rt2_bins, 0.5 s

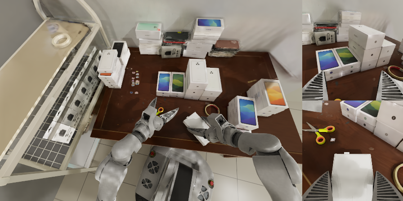R 384 54 54, 27 53 -81, 87 -49 -3, 99. L 390 240 145, 90 -16 -41, -14 -99 9, 118. Base. Camera 127 163 756, 37 24 -90, 42 -90 -7

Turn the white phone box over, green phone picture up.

0 128 122 157 182 161 107 133 107 115 127 71 138 112 2 128 128 128
